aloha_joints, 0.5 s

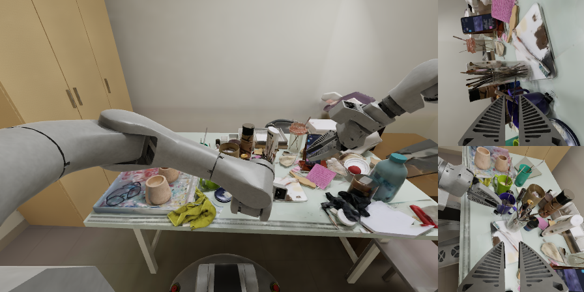R joints 65 -82 -157 -103 39 -13 52, 301 -310 243, 37 44 -82, 93 -25 29, 29. L joints 5 7 109 -109 -65 79 54, 322 -122 125, 85 -22 -49, -45 20 -87, 25. Base. Camera -237 25 593, 86 0 -50, 0 -100 -1
[0.092, 0.127, 1.895, -1.895, -1.140, 1.385, 0.935, 0.21, 1.140, -1.425, -2.743, -1.793, 0.687, -0.228, 0.903, 0.24, 0.000, 0.000, 0.000]

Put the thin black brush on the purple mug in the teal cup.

[0.060, 0.058, 1.957, -1.855, -1.212, 1.374, 0.978, 0.20, 1.140, -1.425, -2.743, -1.793, 0.687, -0.228, 0.903, 0.25, 0.000, 0.000, 0.000]
